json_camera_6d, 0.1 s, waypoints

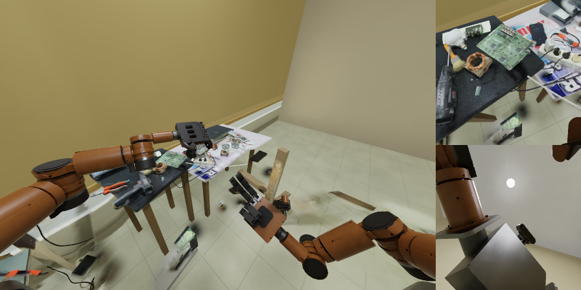R 175 189 507, 0 -60 -80, 99 12 -10, 150, tips -94 -45 167, -184 -206 116, -160 -231 112, -37 -90 42, -19 -109 35. L -111 35 808, -16 69 70, 43 -59 68, 58, tips -91 68 154, -121 145 149, -87 153 150, -36 90 44, -18 109 35. Base. Camera 657, 0 -85 -53
{"right": {"position": [0.175, 0.189, 0.507], "rotation": [-0.156, 0.791, -0.592, 0.988, 0.123, -0.097], "gripper": 0.150, "thumb": [-0.094, -0.045, 0.167], "index": [-0.184, -0.206, 0.116], "middle": [-0.160, -0.231, 0.112], "ring": [-0.037, -0.090, 0.042], "little": [-0.019, -0.109, 0.035]}, "left": {"position": [-0.111, 0.035, 0.808], "rotation": [-0.887, -0.413, 0.206, 0.433, -0.590, 0.681], "gripper": 0.058, "thumb": [-0.091, 0.068, 0.154], "index": [-0.121, 0.145, 0.149], "middle": [-0.087, 0.153, 0.150], "ring": [-0.036, 0.090, 0.044], "little": [-0.018, 0.109, 0.035]}, "base": [0.000, 0.000, 0.000]}

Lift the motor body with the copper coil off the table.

{"right": {"position": [0.176, 0.189, 0.507], "rotation": [-0.164, 0.796, -0.583, 0.986, 0.128, -0.103], "gripper": 0.150, "thumb": [-0.094, -0.046, 0.167], "index": [-0.184, -0.206, 0.116], "middle": [-0.160, -0.231, 0.112], "ring": [-0.038, -0.091, 0.042], "little": [-0.019, -0.109, 0.034]}, "left": {"position": [-0.040, 0.023, 0.728], "rotation": [-0.878, -0.434, 0.201, 0.441, -0.569, 0.694], "gripper": 0.057, "thumb": [-0.092, 0.068, 0.154], "index": [-0.121, 0.146, 0.149], "middle": [-0.088, 0.154, 0.150], "ring": [-0.036, 0.090, 0.044], "little": [-0.019, 0.109, 0.034]}, "base": [0.000, -0.001, 0.000]}
